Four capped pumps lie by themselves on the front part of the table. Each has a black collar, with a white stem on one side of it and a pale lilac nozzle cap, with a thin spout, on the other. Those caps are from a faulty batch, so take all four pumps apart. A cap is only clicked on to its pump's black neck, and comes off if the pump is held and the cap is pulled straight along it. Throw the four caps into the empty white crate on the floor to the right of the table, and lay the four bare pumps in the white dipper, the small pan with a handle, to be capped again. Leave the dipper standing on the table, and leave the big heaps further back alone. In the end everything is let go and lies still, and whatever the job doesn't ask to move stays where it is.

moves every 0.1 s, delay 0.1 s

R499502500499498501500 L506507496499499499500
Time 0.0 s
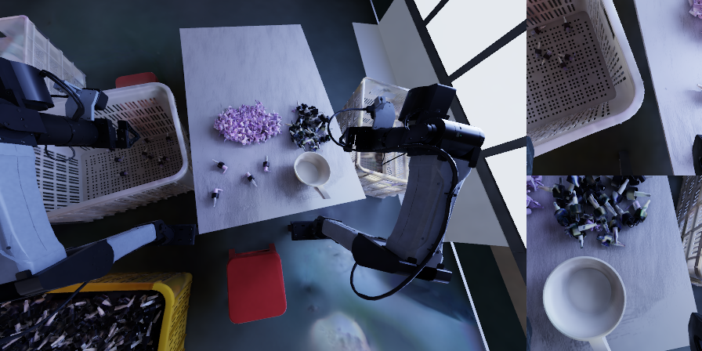C572 R582610313500587548600498503098 L404612309502589545600498500098

R497504500498497501500 L512513492498498498500
R494508499497494502500 L519521486497496497500
R492511499495492504500 L525521483498495497500
R491513498494491505489 L526522482498494497488
R489514497494491506489 L525523483498494497488
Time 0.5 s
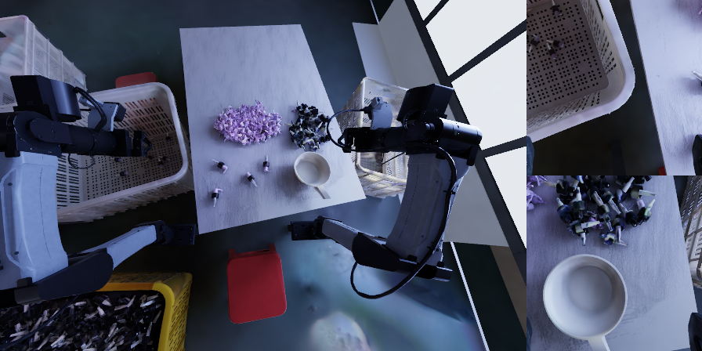C572 R581612314498588547600499508096 L411621305504592539600495500095

R489514496494491506483 L524524484498493497482
R489514495494491507488 L524525484498494497488
R489514495494491507482 L524524484499494498482
R489515495493491507488 L523524485499494498487
R488515495494490508483 L523525485499495499481
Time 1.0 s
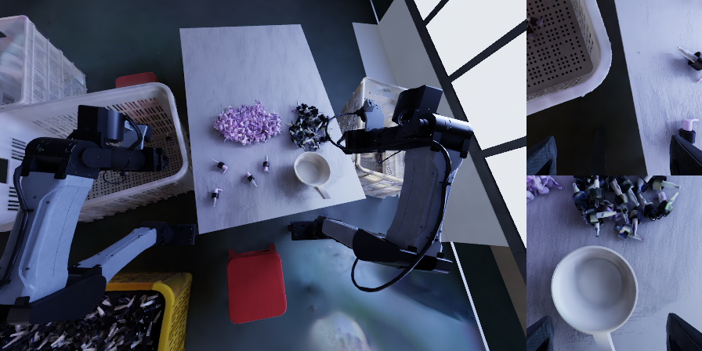C572 R579616313489591541598504517068 L423633298506594534600492502067

R488514495494490508489 L523525485499495499487
R488514494494490508483 L523525485499496499494
R488513494494490508488 L523525485500496500500
R488514494494491509483 L523525486500496500500
R487514494495491509488 L523525486500497500500
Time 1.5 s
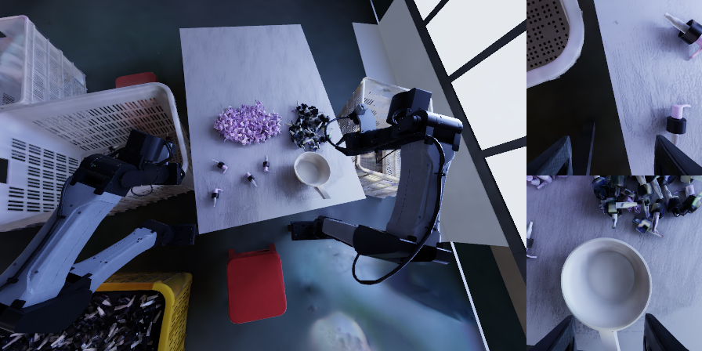C572 R576621313480592534596511527040 L434645290507596529600493500051

R487514494495491510494 L522525487501497500500
R486513494495491510500 L523525487501497500500
R487513494496491510500 L523525487502497500500
R486513494495491510500 L523525488502497500500
R487513494496491511500 L523527488502497501500
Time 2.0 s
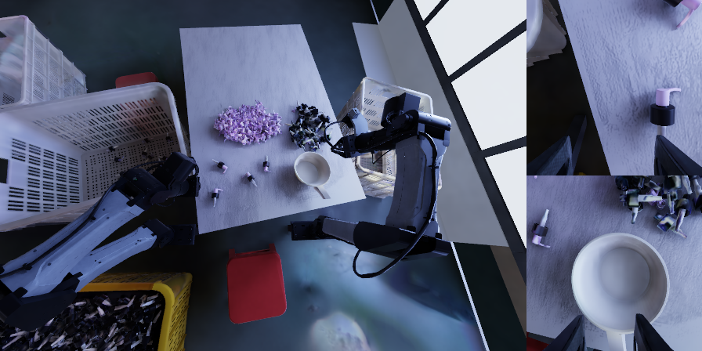C572 R573626312470591528591519536032 L445657283507596526600493496051

R487511495496492511500 L522527489502497501500
R489509494497494509500 L515518494502496501500
R489506494497494509500 L512514496503495501500
R489506494498495508500 L511512497503495501500
R490506495497495508500 L510515494502497502500
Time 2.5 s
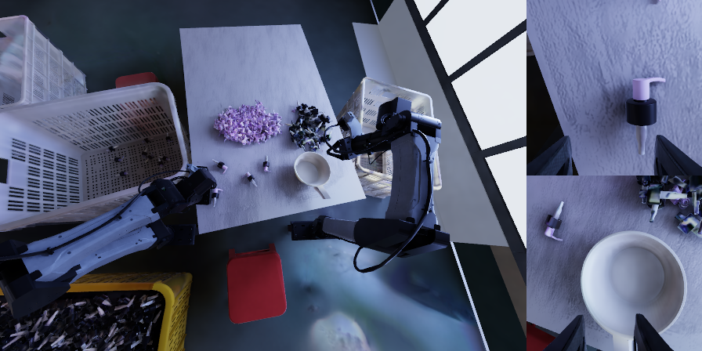C572 R571630312462590523587526542032 L454666279507596527600494495051

R490506495497496508500 L507514495502497502500
R492503496498497507500 L503509498502497501500
R492503495498498507500 L502507499502497501500
R493503495498498507500 L501506498502497502500
R493503496497498506500 L501507497501498503500
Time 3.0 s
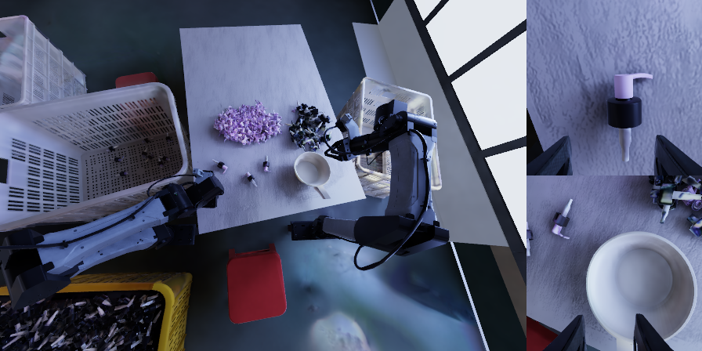C572 R569631311458588520584530545032 L458670277508596528600493495051

R493503496498498506500 L501508496501498503500
R493503496498498506500 L500508497501498503500
R493503496498498506500 L500508496501498503500
R494501496498499506500 L498506498501498503500
R494501497498499506500 L496504499501498503500
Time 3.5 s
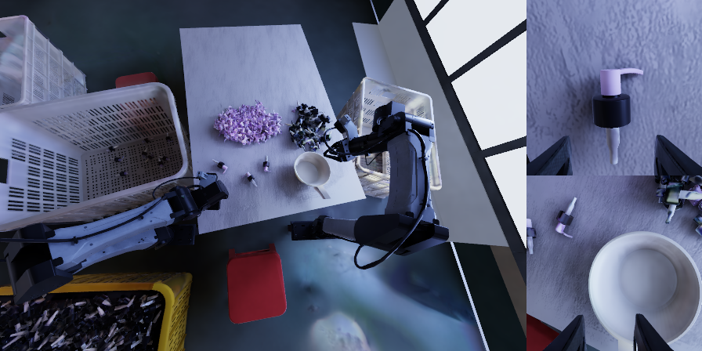C572 R569632311456588519583531547032 L460673276508596528600494495051

R495501497498499505500 L494502500501498503500
R495501496497499505500 L493502500501498503500
R496501497498500504500 L493502500501499504500
R496500497498500503500 L494502499500499503500
R497500497 L495501499
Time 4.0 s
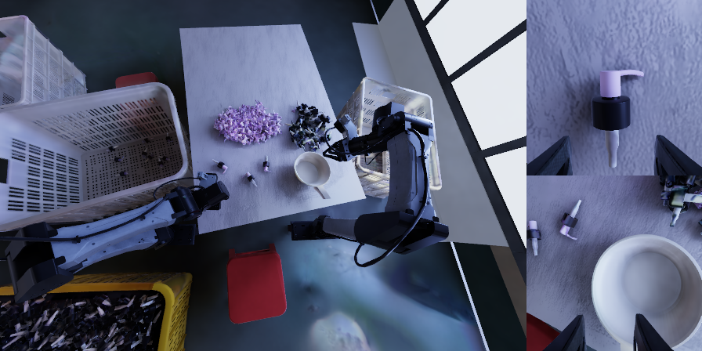C572 R568633311453586519581534547032 L460673276507595529600494496051

R498499497 L497501499
R499500498 L497500499
L498500499
hold
hold
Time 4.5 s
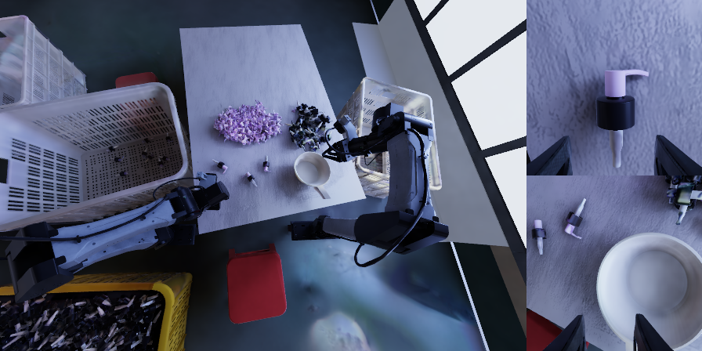C572 R567633310452586518581536547032 L460673276505595529600495497051

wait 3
L502507501501500500500
R499501500500499500500 L504513501
R498502500500498501500 L504519502502500500500
R497504499 L506520505503499499500
R497505499500497502500 L508517508503499498500
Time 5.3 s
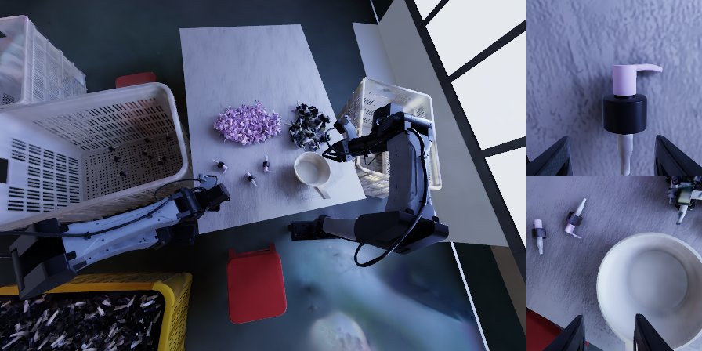C572 R567633310452586517581536547032 L458678275502596528600499497051

R497504500500497503500 L509515510503499497500
R496503501501497503500 L508511509503500497500
R496503501501497503500 L507508508503500497500
R496504501501497503500 L506504507502500497500
R496503501501497503500 L504502506
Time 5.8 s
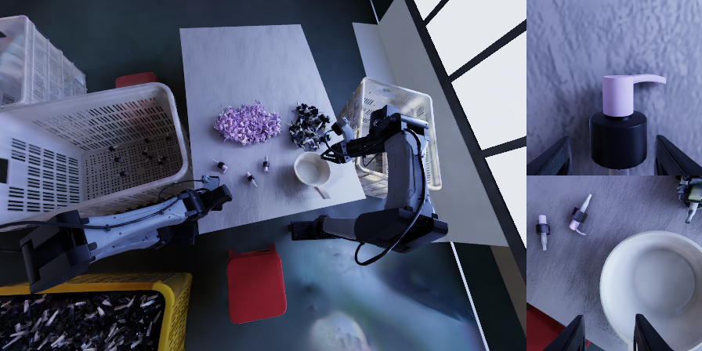C572 R566634310449585515578539549032 L460684276503596530600498497051

R496504502501497503500 L503500505
R496504502502497503500 L501500503
R496503502502497503500 L501500503
R496503502502497503500 L501500503
R496503503502497503500 L501500502
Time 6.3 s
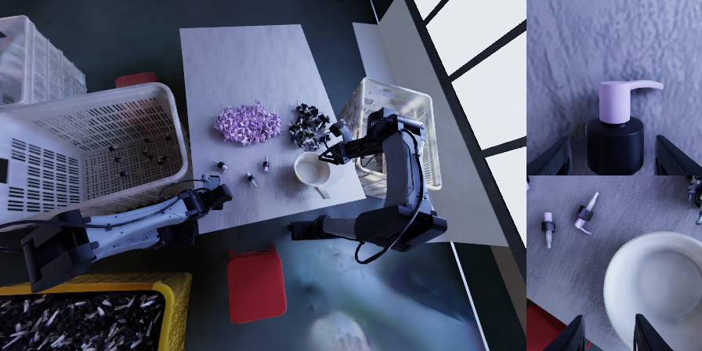C572 R565636309446583513575541551032 L460684277503595530600497498051

R496504502502497503500
R496504502502497503500 L500501500500501500460
R496503502502497503500 L500500500500501500460
R496503503502497503500 L500500500500501500467
R496503503502497503500 L500500500500500500472
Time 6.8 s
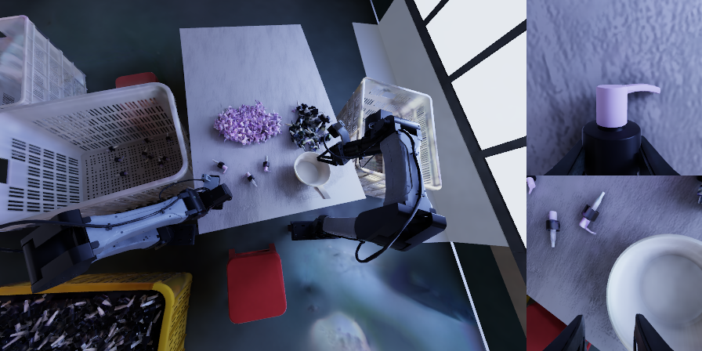C572 R564637309443582511573543554032 L460684277504595531600497497028

R496504502502497503500 L505493501500501500472
R496504502502497503500 L510486503500501500472
R496504502502497503500 L524481508501505498490
R496503502502497503500 L537477512501510496490
R496503502502497503500 L543480513502515494490
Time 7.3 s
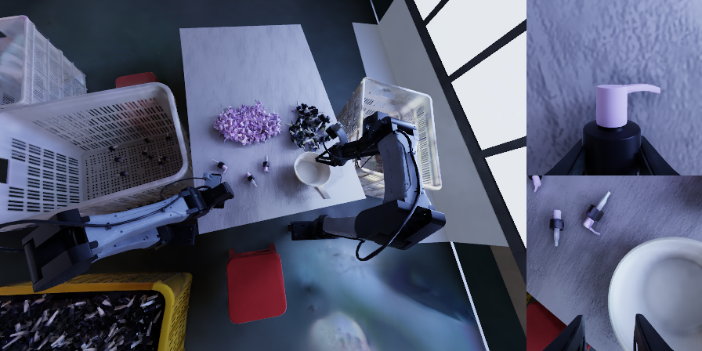C572 R563639308441580510570545556032 L463681279505595531600496495028

R496503502502497503500 L545481512502519492490
R495504502501497504500 L547482511502522491490
R495504502501497504500 L552481512503524489490
R495504501501497504500 L555480514505525488490
R495503501502497503500 L556480515506525487490
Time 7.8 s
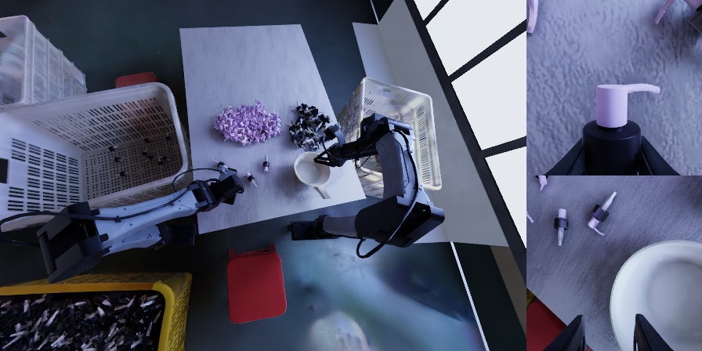C572 R562641308438578508567547558032 L478676284518593531596490473028

R496503501502497503500 L556479516508525487490
R496503502502497503500 L558478516509525486490
R496504502502497504500 L559476516511526486490
R495504501502497504500 L560475517512526485490
R495504501502498504500 L560474517513526485490
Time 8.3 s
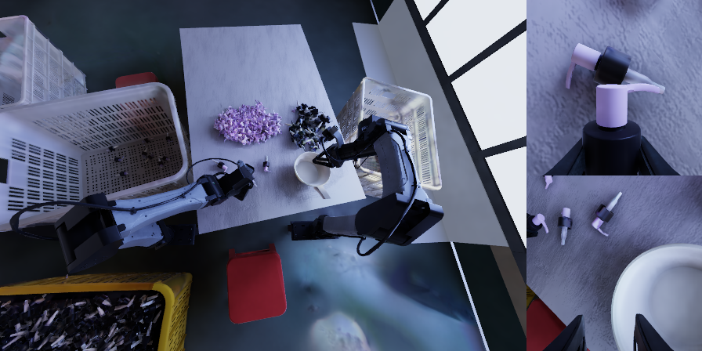C572 R561642308436576507563548560032 L494673290536588530583485446028

R495503501502498504500 L560473517514526485490
R495503502502498504500 L560472517515525485490
R495503502502497504500 L561471517516525484490
R495504502502497504500 L561470517518525484490
R495504501501497504500 L561469517519525484490
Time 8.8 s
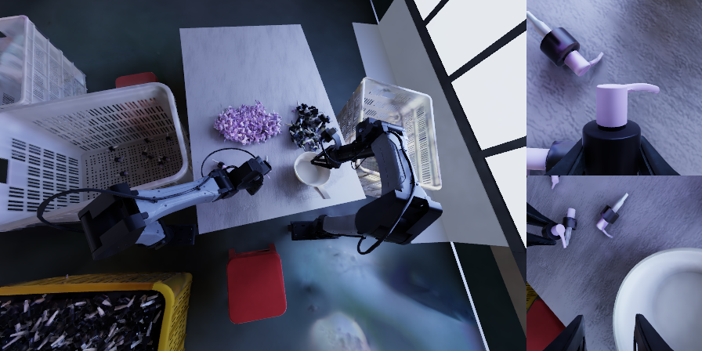C572 R560644308433574506560550562032 L511670296553579530562487423028

R495503501502498503500 L560468516520525484490
R495503501502498503500 L560467516521525484490
R496503501502498503500 L559466515521524484490
R496502501502498503500 L556467514521523484490
R496501501501498503500 L544470510517518486490
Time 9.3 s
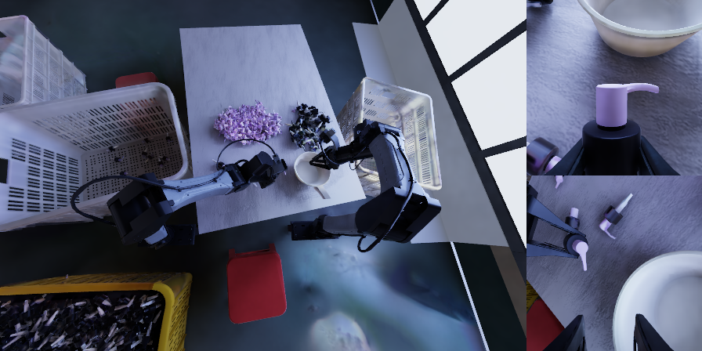C572 R559645308431572505558551564032 L528666303569567528538499408028

R497500501 L539471508515516487490
R497500501 L535472507514514488490
R498499501 L536473507513513488490
R498499501 L532475506512512488490
R498499501 L526478504509509490490
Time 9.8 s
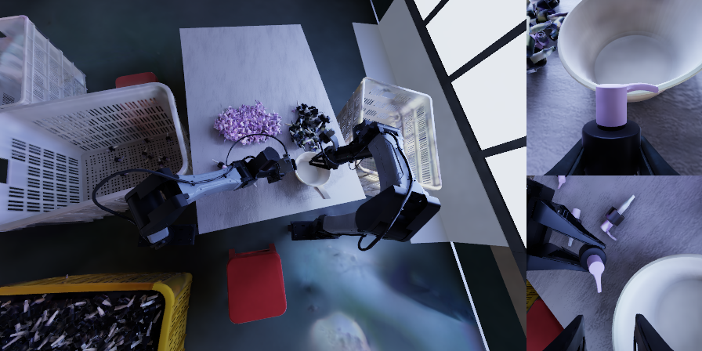C572 R558646308430571504556551565032 L538662306577558526524512404028

L523478503508508490490
L522477503508508490490
L523477503508508490490
L523478504507508491490
L523479504507507491490
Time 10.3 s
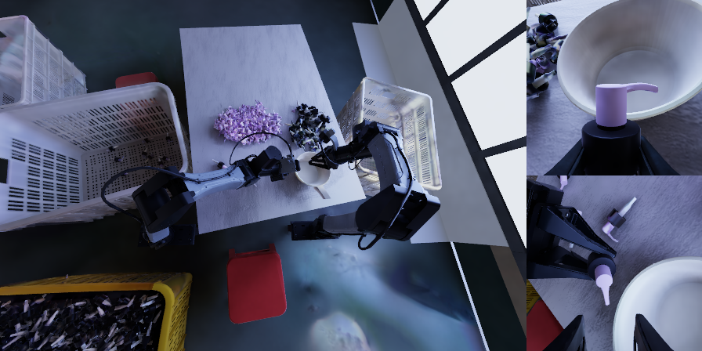C572 R558646308429570504555552565032 L542661308580554525518518403028

L522479503506507491490
L518481501505506492490
L515481500504505492490
L514482500503504492490
L513482500503504492490
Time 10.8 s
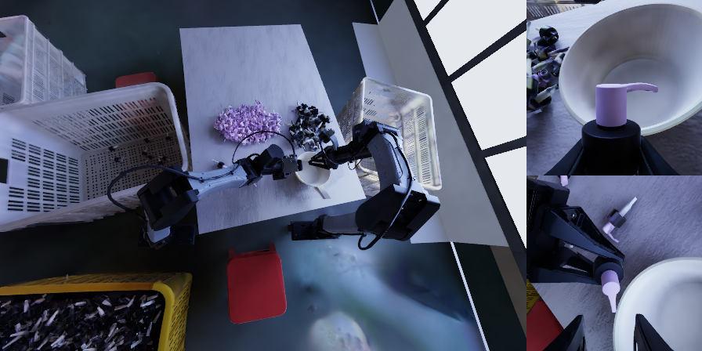C572 R558646308429570504555552565032 L545660309582552525515522404028

L513483500502504493490
L512484500502504493490
L511485500502503494490
L507490500501502496490
L504495500
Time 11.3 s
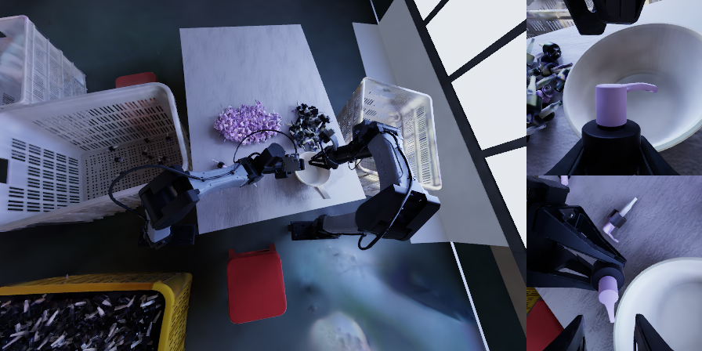C572 R558645308429570504555552565032 L547657309585547523514523404028

L502499499
hold
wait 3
R493506499
R487511498499499501500
R488511498
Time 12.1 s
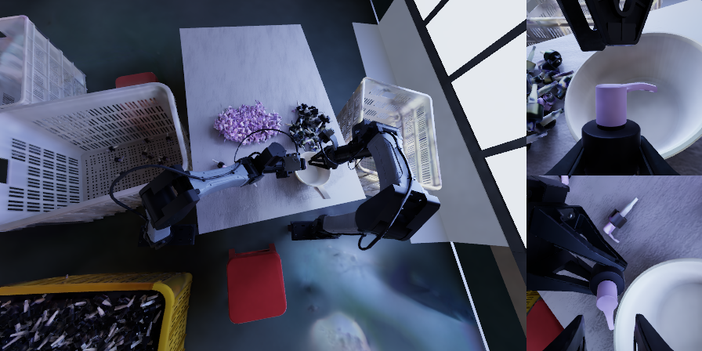C572 R557646308429570503555552566032 L548656309586546523513524404028

R489511499
R491510502
R492509501
R494506502
R496504502503502500500
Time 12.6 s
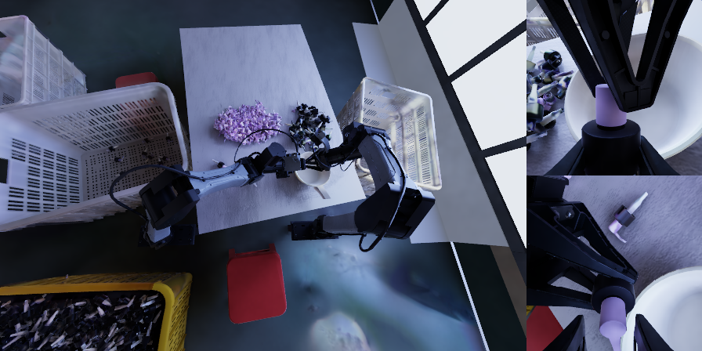C572 R552650307428570500553554565032 L548656309586546523513524404028

R497502501503502500500
R498501500
hold
hold
R499499499
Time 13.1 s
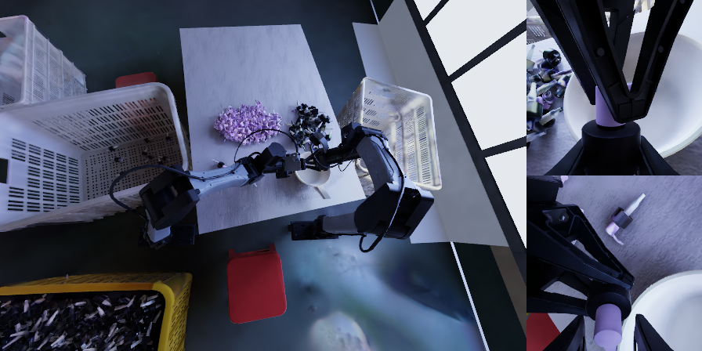C572 R552651307429570501554554565032 L548656309586546523513523404028

R499499499
R499498500
hold
R500500501500500500468
R500501500500500500468
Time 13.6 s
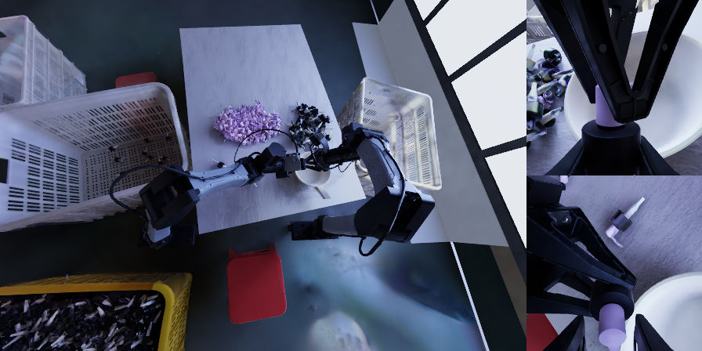C572 R552651308429570503555552565023 L548656309586546523513523404028

R498500498499500501486
R498500498499500501486
R499499498499499501486
R499499498 L499499501
R500498498
R502497498 L497502501
R504495498 L495504501
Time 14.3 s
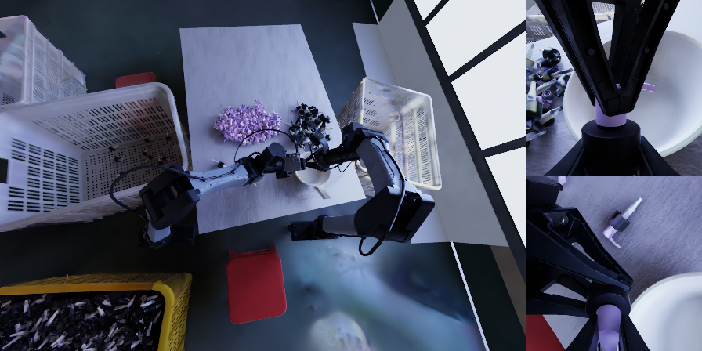C572 R552651308429570504555552566015 L548656309586546523513523404028

R504495498 L495504501
R505493497 L493506501
R506493496 L490509501
R507492496 L488512501
R506494498 L488513502
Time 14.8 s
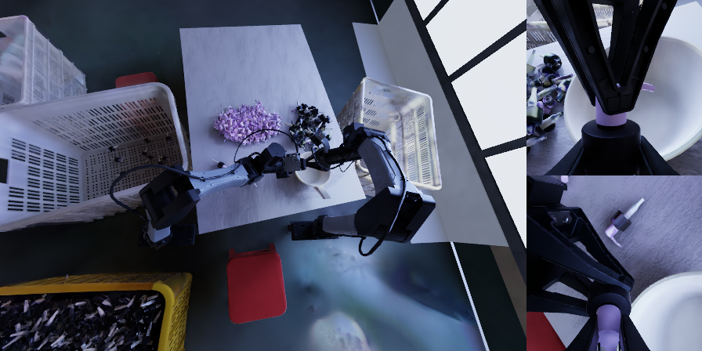C572 R552650307429570503554552567015 L549655309587543522512524404028

R506495499 L487513503499499503490
R505497499 L486515503498498504490
R505498500 L486516503498498505490
R505498500 L486516504498498505490
R505498500 L486516504497498506490
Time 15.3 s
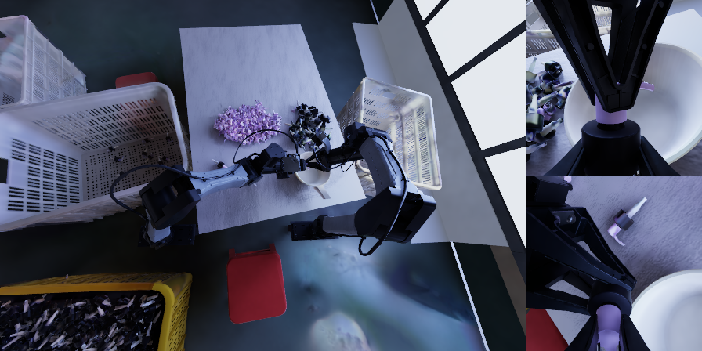C572 R553649307428570503553552567015 L549655308589541522512525404028

R504498500 L487515503497498506490
L493505501499499503490
R501502502 L502494496
R501502503 L506488495502502497490
R502502504 L506488495502502496490
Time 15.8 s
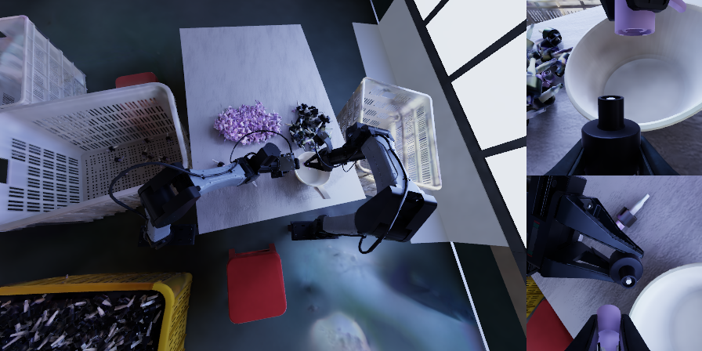C572 R554648306428569501553554565015 L543662311584549524514522404028

R502501503 L505488497502501496490
R501501503 L505488497502501496490
R501502502 L504489497501501497490
R501502502 L503491498
L502493499
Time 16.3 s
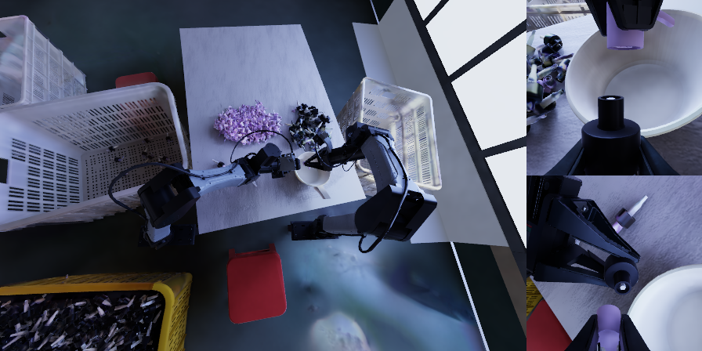C572 R554648307428569502553554566015 L544660310585547524514523404028

L501496499
L501498499
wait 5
R509502501499504498490
R519504503500507496490
R532506506500511493490
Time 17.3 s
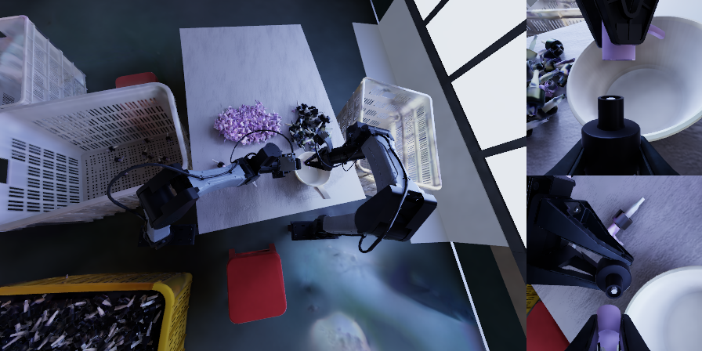C572 R555648307428569504554553566015 L545659310585546524514523404028

R540507508500514491490
R543507509500514489490
R544507510501514488490
R545506512501514488490 L500500501496497499490
R547506513501514488490 L500501502492494499490
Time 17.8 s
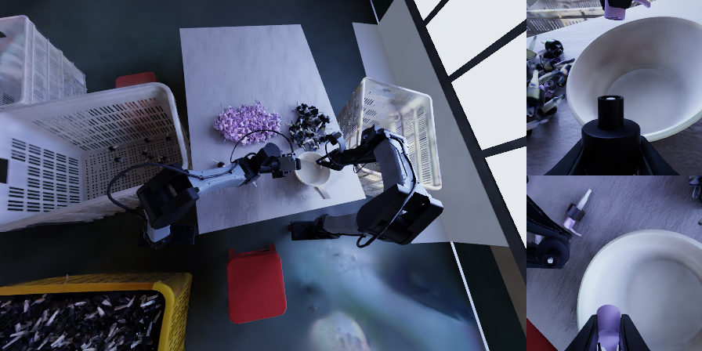C572 R570651310437576516570547554015 L545659310586546523514523404028

R548505514501514488490 L500501503487490498490
R548507514500513488490 L500501504484486497490
R548507514500512488490 L499502506482483497490
R549506514500512487490 L499502508481481497490
R549506514500512487490 L498502509480480497490
